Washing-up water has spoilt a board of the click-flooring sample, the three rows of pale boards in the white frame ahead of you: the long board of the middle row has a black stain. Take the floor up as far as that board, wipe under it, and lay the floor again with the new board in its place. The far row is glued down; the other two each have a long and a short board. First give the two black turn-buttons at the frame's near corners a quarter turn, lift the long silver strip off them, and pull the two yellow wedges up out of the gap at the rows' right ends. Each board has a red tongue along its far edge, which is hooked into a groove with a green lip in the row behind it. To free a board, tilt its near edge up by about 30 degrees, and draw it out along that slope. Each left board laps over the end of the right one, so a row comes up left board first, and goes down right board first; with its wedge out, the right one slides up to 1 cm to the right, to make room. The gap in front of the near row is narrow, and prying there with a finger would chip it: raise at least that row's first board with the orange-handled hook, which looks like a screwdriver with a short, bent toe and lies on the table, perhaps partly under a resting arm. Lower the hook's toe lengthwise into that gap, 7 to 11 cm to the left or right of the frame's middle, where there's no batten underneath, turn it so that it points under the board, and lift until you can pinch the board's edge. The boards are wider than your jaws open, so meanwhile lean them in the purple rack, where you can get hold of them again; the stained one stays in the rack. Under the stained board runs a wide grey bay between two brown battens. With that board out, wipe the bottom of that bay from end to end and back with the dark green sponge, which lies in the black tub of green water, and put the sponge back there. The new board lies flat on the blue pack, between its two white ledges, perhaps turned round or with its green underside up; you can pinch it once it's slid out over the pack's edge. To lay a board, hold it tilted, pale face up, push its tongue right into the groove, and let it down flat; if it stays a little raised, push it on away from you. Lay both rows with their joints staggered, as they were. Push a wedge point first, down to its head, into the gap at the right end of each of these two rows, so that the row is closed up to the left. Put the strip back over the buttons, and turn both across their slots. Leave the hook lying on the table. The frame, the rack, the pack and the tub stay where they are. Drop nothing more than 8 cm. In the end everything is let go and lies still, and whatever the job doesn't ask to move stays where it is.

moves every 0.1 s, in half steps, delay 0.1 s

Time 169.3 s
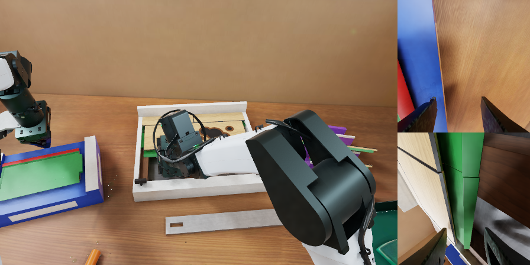C544 R478642373458566562507570429043 L399635377493597523471476593046

R502494528 L511516464490500497500
R503494517 L514510461490500497500
R497480510508500499500 L515510452486500495500
R495466511514500501500 L517510446484500495500
R493454513522500501500 L520510442482500494500
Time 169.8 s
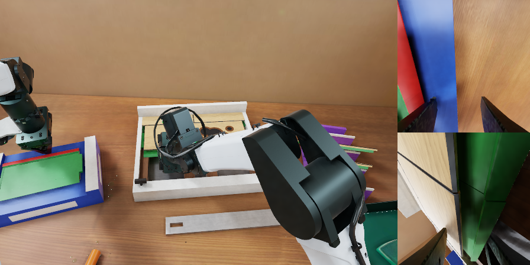C544 R478643377458566563507571430043 L400637374494598520470479593046

R496446512523500499500 L520508438482500494500
R503442512526502499500 L520508438482500494500
R503432517530504500500 L520508438482500494500
R504424522533506499500 L519506440482500494500
R505420524533506499500 L520506438482500494500
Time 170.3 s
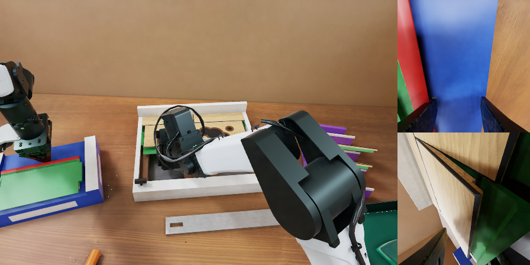C544 R476639380455556569506579439044 L403638366497599512470488595046

R508434516528506498462 L519506440482500494500
R508450506521504498462 L518504441482500494500
R509468494514504498484 L515502456488500496500
R510500483504504495495 L511502468491500499500
R509496487504504498495 L509502474494500498500
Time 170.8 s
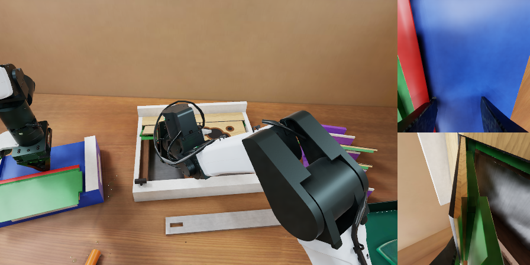C544 R476632383455546577505587451012 L405638359499600504470496595046

R509494487502504497495 L508500476494498498500
R508494489 L506482482502500501500
R508494489 L504462488512500504500
R509488477 L500450493520498507517
R510482465 L498436499527498510517
